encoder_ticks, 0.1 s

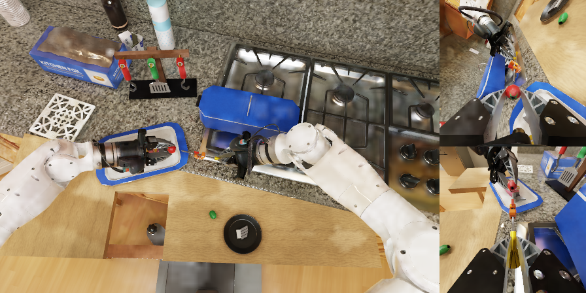R joints 14 -40 -30 -88 69 9 45, 472 -49 59, 10 74 -67, 99 -13 0, 11. L joints 16 -21 1 -90 -13 -40 -26, 490 113 83, 30 -86 -40, -55 19 -81, 27. Camera 174 -56 849, 40 2 -92, 5 -100 0
2210,1594,1703,1044,2832,2149,2565,11,2224,1811,2054,1029,1897,1589,1754,27

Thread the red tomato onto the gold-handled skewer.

2210,1594,1703,1044,2832,2149,2565,0,2226,1808,2054,1022,1901,1597,1759,16
